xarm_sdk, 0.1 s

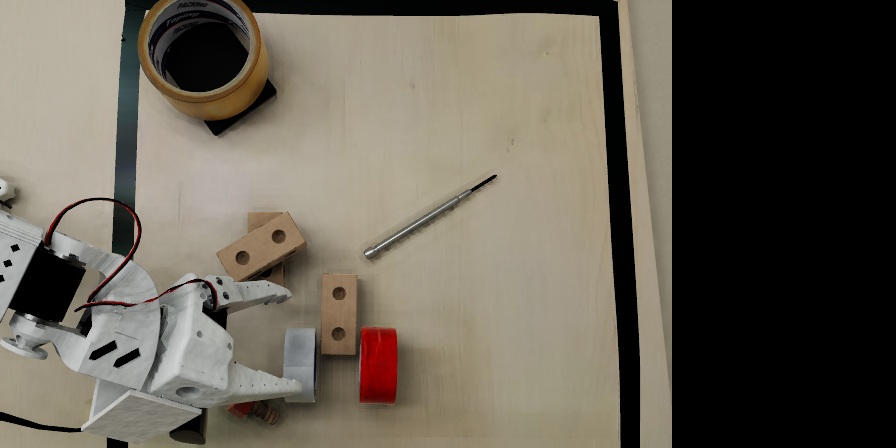R 249 -99 89, 74 -31 -60, 4 -87 49, 57. Camera 286 -73 549, -1 14 -99, 100 1 -1
arm.set_servo_cartesian([249.1, -99.0, 89.2, 140.6, -38.9, 30.1])
arm.set_gripper_position(420)

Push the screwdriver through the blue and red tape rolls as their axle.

arm.set_servo_cartesian([256.8, -89.9, 102.1, 149.7, -44.0, 19.0])
arm.set_gripper_position(373)
